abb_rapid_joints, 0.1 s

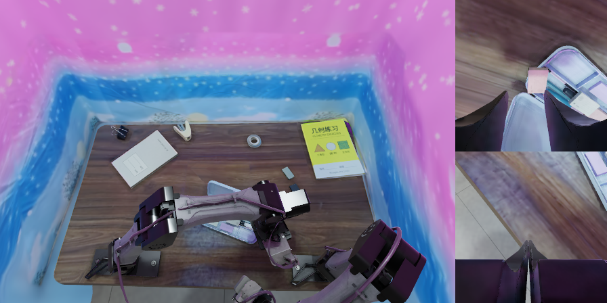R joints 132 86 38 -29 63 72, -62 -42 56, 59 68 -45, 77 -63 5, 0. L joints -75 125 108 -67 11 84, 111 -122 70, -17 -15 -97, -35 93 -9, 39. Camera -90 -18 891, 49 2 -87, 3 -100 -1
T_ROB_R: MoveAbsJ [132.5,86.1,37.7,-28.7,62.6,72.4], vmax, fine, tool0;
T_ROB_R: g_MoveTo 0.0;
T_ROB_L: MoveAbsJ [-75.5,124.9,107.8,-66.6,11.5,83.9], vmax, fine, tool0;
T_ROB_L: g_MoveTo 39.4;

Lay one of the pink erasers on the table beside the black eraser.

T_ROB_R: MoveAbsJ [132.5,85.8,37.6,-28.3,62.6,72.5], vmax, fine, tool0;
T_ROB_L: MoveAbsJ [-75.4,126.3,106.3,-67.4,11.0,87.1], vmax, fine, tool0;
T_ROB_L: g_MoveTo 39.7;
